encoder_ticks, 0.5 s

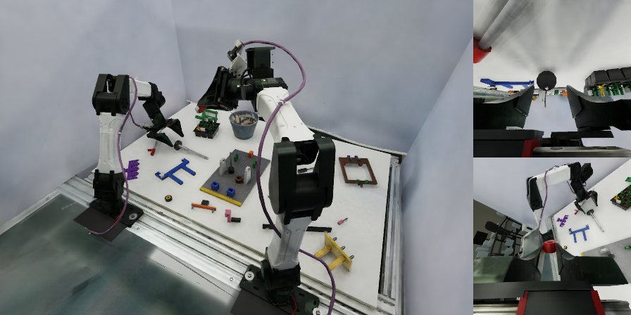R joints 37 88 92 -23 -49 24, 242 49 368, 4 98 -22, 77 -16 -61, 25. L joints 20 125 96 -66 21 -69, 390 348 47, 4 -37 -93, 100 1 4, 76. Camera -290 -340 692, 68 37 -63, 47 -88 -1
2465,3050,3094,1782,1485,2317,25,2270,3469,3141,1292,2288,1265,76

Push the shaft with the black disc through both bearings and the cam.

2465,3050,3094,1782,1485,2317,0,2255,3492,3111,1314,2291,1256,76
